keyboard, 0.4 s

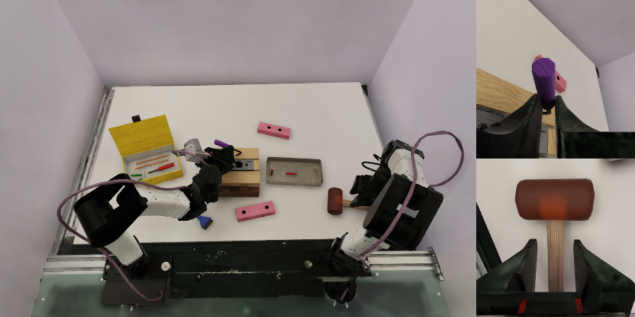R 382 877 380, -2 100 -9, 20 9 98, 45. L -39 780 509, 11 7 99, 65 -76 -2, 16. Camera 944, 0 85 52, 100 0 0

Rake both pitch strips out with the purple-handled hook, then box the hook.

L> d18 r15 s21 i1 q2 l5 x16
